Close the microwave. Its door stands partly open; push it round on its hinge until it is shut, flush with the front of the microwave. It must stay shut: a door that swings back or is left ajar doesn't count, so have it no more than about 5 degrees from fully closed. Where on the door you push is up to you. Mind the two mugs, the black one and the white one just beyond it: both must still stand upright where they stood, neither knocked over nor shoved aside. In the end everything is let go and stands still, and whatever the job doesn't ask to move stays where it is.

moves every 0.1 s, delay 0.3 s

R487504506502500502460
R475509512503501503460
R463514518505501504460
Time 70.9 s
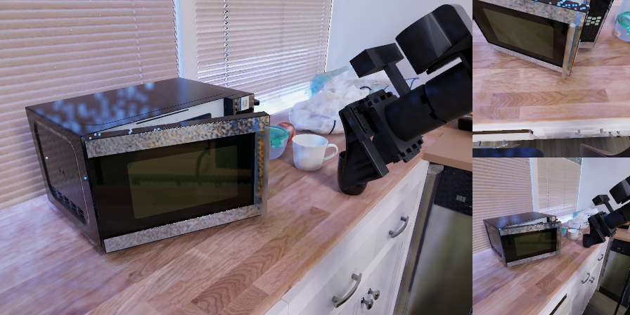C523 R546559373446565553570499572073

R459521522504502504460
R459523524504503505482
R473519518503503504500
R473517518503504504500
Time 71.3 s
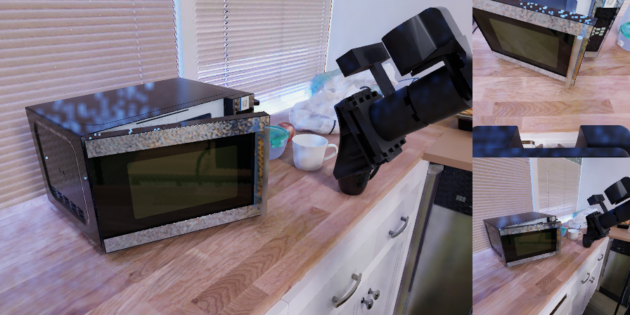C523 R536560377442560555568498573002

R470517519504503504500
R462521522504503505500
R471519517502503503500
R471515519503503504500
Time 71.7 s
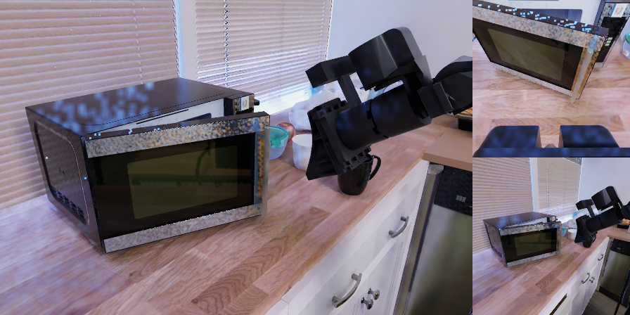C523 R526564383440554559569498572000

R468510521504503505500
R461509525506503507500
R468509519504503506500
R469509520504503505500
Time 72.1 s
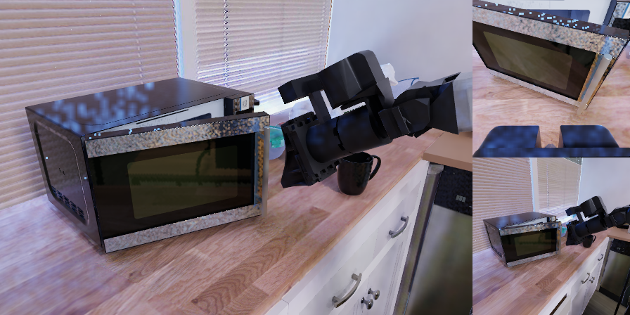C523 R518569387440552561570498571000

R468506523505503506500
R461506528506503507500
R471508521504502505500
R472510521503502504500
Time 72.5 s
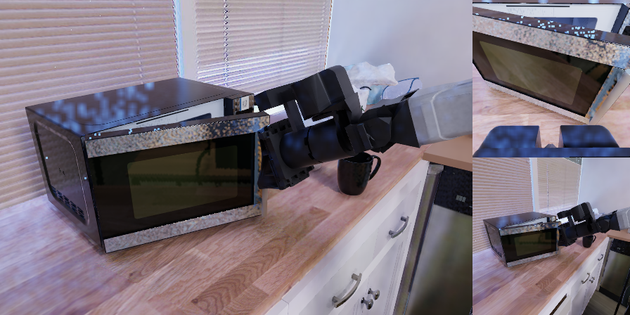C523 R506572395438545564571498570000

R471508524504502504500
R471506524504502505500
R473508525504502504500
R477509526503502503500
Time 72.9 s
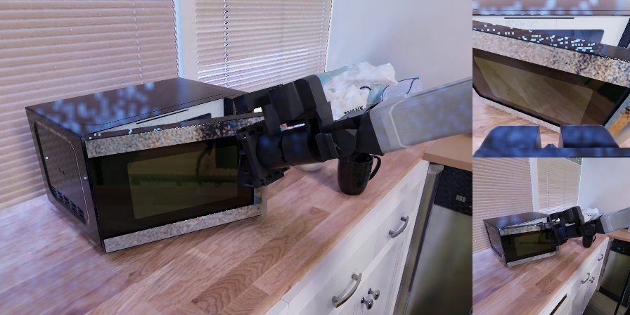C523 R498574400437540566572498570000

R478505530503500503500
R480503532504498503500
R483503534505495504500
R483503535506493505500
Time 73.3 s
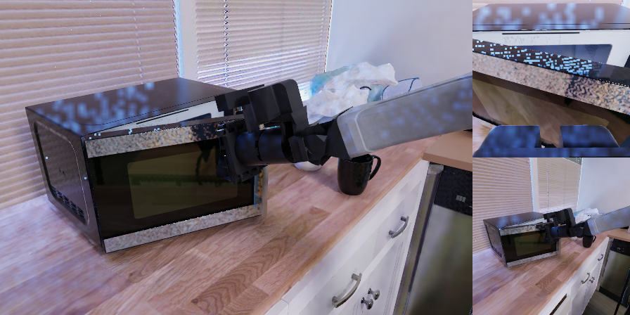C523 R488573408435533568572499569000

R479504534507492506500
R477502532507493507500
R477501527507494507500
R479500520506495506500
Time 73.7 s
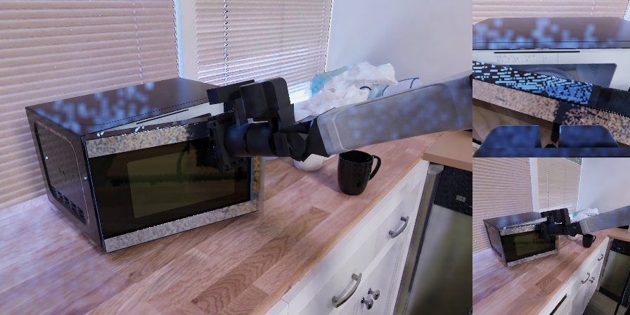C523 R483572419430526567569500572000

R481501515506496506500
R484502512505497505500
R488506512504498504500
R490508511503499502500
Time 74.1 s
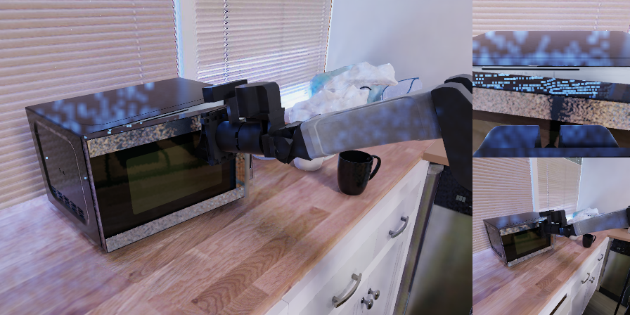C523 R478571424427518566567500574000

R491508510502499502500
R492509510502499502500
R492509510
R493511509502499501500
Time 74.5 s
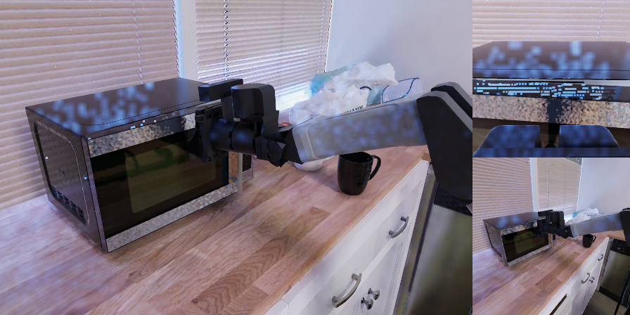C523 R475570427426512566566500575000

R495511508
R498512506
R498512506
R498512506
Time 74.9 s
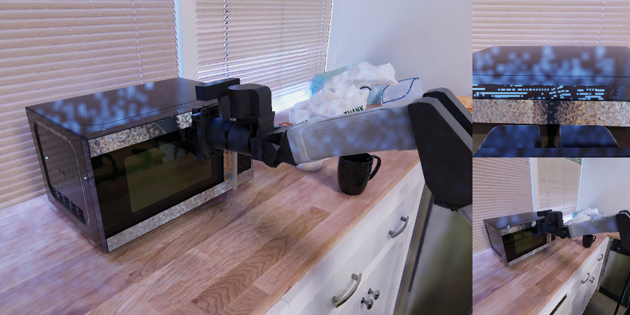C523 R473569428425510566566500575000

R498512505
R498512506
R498512506
R497512505
R498512506
R498512506
R498512506
R498512506
R498512506
R508511495
R519510485
R521511483
R526497479500499500540
R526479477503499504540
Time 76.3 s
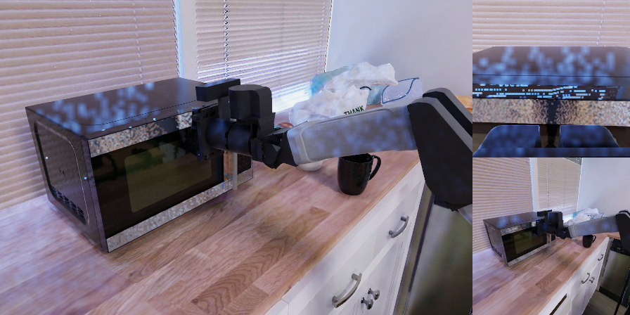C523 R474572427425510566566500575000

R529474475504499504540
R520475482504499504540
R516480485503499503528
R514490486501499502517
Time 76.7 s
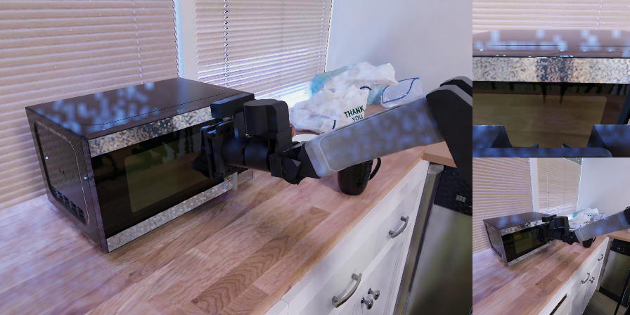C523 R484573419426513566566500575051

R516499484
R514500485
R512498487
R511497489
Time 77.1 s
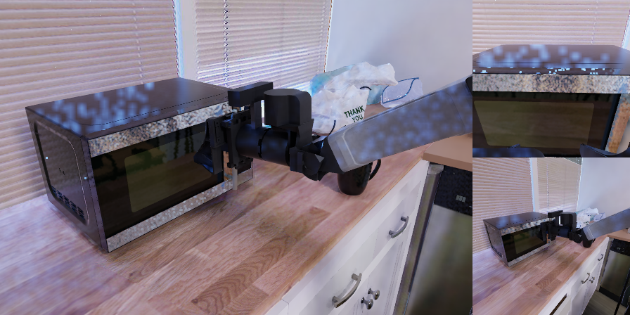C523 R488568416425509566566500575073

R510496491
R509498491
R509499491
R509500491
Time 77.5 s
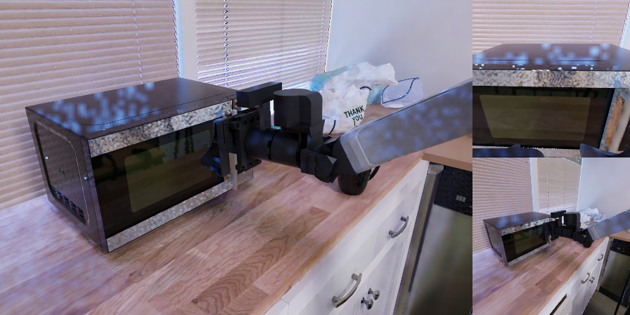C523 R491567413425509566566500575073

R507501493
R505501495
R504501496
R504503496
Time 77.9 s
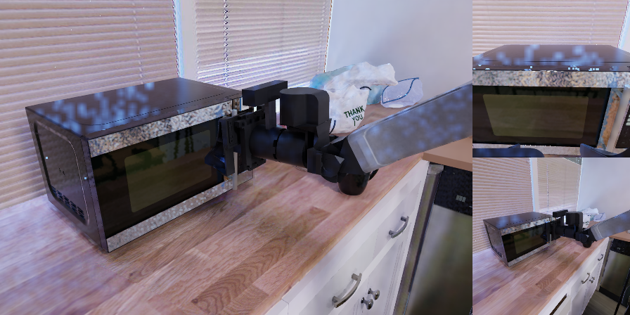C523 R493566412425509566566500575073

R504503496
R503502496
R501500498
hold
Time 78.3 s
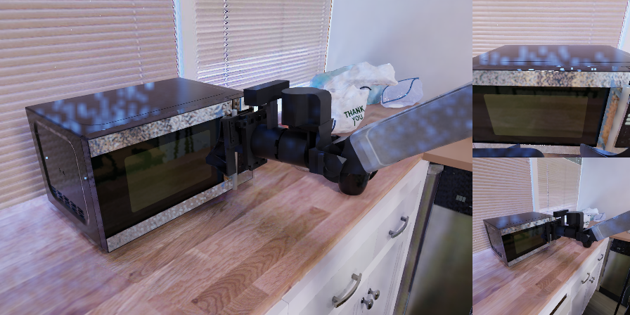C523 R493567411425510566566500575073

hold
hold
hold
hold
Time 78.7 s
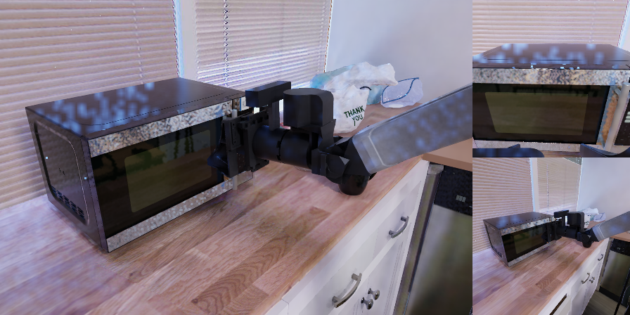C523 R494566411425510565566500575073

hold
hold
hold
hold
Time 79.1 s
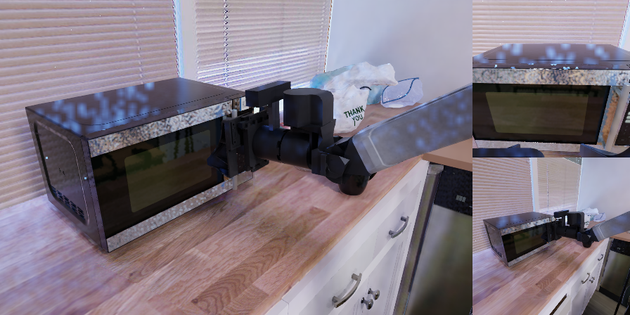C523 R494566410425510565566500575073

hold
hold
hold
hold
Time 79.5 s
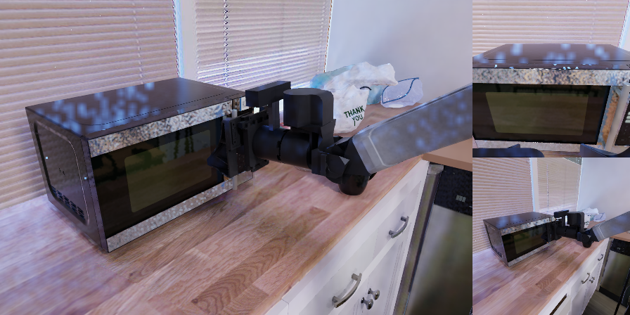C523 R494566410425510565566500575073

hold
hold
hold
hold
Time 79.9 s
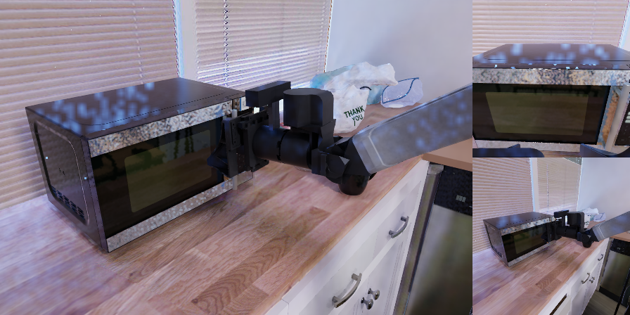C523 R494566410425510565566500575073

done
